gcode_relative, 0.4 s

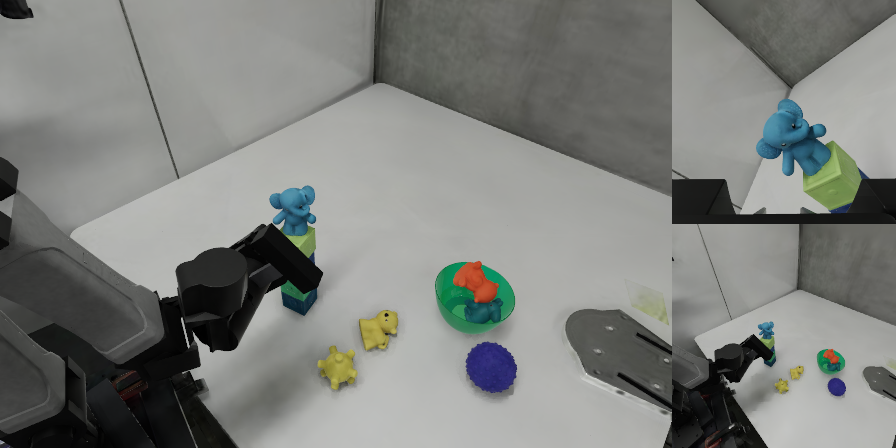R 335 29 258, 88 48 -8, 28 -64 -71, 28. Camera 93 -361 718, 53 50 -69, 68 -73 0

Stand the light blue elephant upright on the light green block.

M2
